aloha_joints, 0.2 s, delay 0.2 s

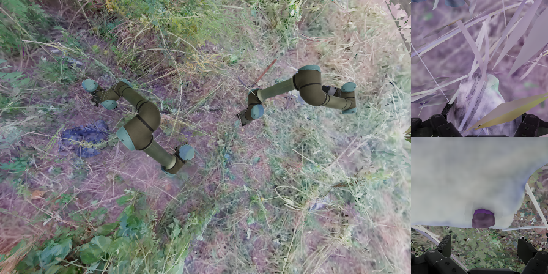R joints -32 -72 76 -51 -63 -154, -13 -850 308, 71 28 -64, -37 93 0, 88. L joints 105 -49 84 -124 -90 91, 633 662 10, -1 0 -100, 96 27 -1, 77. Camera 64 443 1243, -3 -26 -97, -48 -84 24
[1.840, -0.864, 1.466, -2.165, -1.574, 1.580, 0.88, -0.557, -1.253, 1.333, -0.895, -1.097, -2.690, 1.00]

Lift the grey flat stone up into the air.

[1.840, -0.903, 1.447, -2.115, -1.574, 1.580, 0.42, -0.557, -1.253, 1.333, -0.895, -1.097, -2.690, 1.00]
